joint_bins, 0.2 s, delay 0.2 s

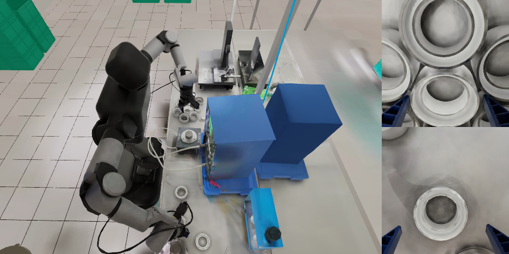R joints -25 -107 63 -86 42 -46 -4, 252 -520 74, 14 23 -96, 86 -50 0, 89. L joints -75 80 -94 -124 -106 -61 -111, 274 261 40, 0 0 -100, -70 -71 0, 76. Camera 320 -664 1143, -1 57 -82, 100 2 0

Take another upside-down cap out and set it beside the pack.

128 128 128 128 128 128 128 224 126 133 130 142 141 129 150 189
